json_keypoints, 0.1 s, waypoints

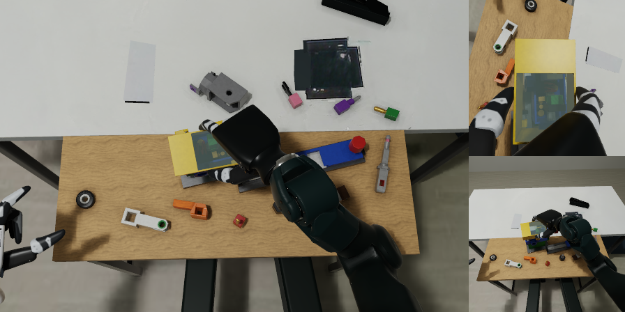R 435 86 223, 12 56 -82, 94 20 28, 66, tips 11 54 189, 28 135 188, 7 87 132, -14 98 127, -34 112 121. L 323 352 228, 58 -81 0, 69 49 54, 79, tips 7 80 193, -4 158 194, 15 94 146, 37 102 140, 57 114 131. Camera 180 39 1017, 29 0 -96, 1 -100 0
{"right": {"points": [420.9, 18.6, 321.3, 395.1, 77.4, 211.1, 475.9, 95.0, 235.2], "thumb": [11.2, 54.2, 189.4], "index": [27.7, 135.2, 188.1], "middle": [7.1, 87.2, 131.7], "ring": [-14.4, 98.1, 126.9], "little": [-33.8, 112.1, 120.9]}, "left": {"points": [253.3, 449.5, 228.4, 356.8, 375.9, 254.8, 289.1, 327.8, 201.2], "thumb": [7.0, 79.5, 193.3], "index": [-4.4, 158.5, 194.0], "middle": [15.2, 94.1, 146.0], "ring": [37.0, 101.9, 139.6], "little": [57.1, 113.6, 131.4]}}

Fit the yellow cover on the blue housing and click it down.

{"right": {"points": [471.0, 24.1, 333.0, 445.3, 79.5, 227.7, 484.7, 89.0, 230.9], "thumb": [11.3, 54.2, 189.4], "index": [27.6, 135.1, 188.1], "ring": [-14.4, 98.2, 126.8]}, "left": {"points": [253.0, 448.1, 230.4, 357.8, 374.8, 258.3, 286.0, 324.8, 201.7], "thumb": [7.0, 79.8, 193.2], "index": [-4.3, 158.3, 194.1]}}
